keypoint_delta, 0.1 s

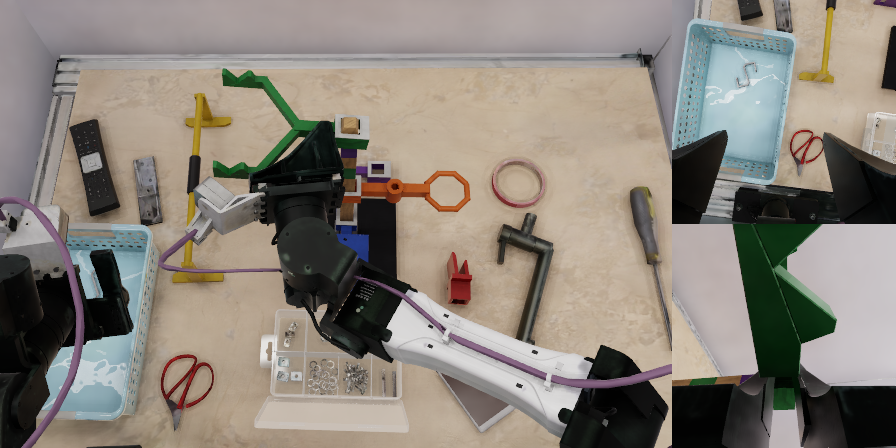R -31 623 383, -16 -1 99, 13 -99 1, 16. L -321 724 221, -9 67 73, 99 1 12, 88. Camera 983, -2 92 40, 100 2 0

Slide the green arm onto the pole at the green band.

R495532504503488500499519501 L500500500504499501496500500
